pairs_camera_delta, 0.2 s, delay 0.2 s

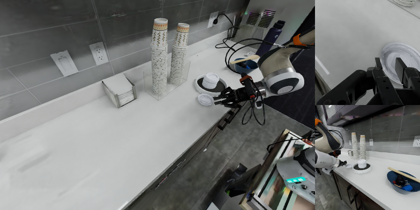R 341 -24 731, -83 25 50, 7 -84 54, 26. Camera 579, 0 -68 -74

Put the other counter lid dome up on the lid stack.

position x=-29 y=+13 z=+21 rotation rx=-0.1 ry=+0.0 rz=-0.2 grip=+1
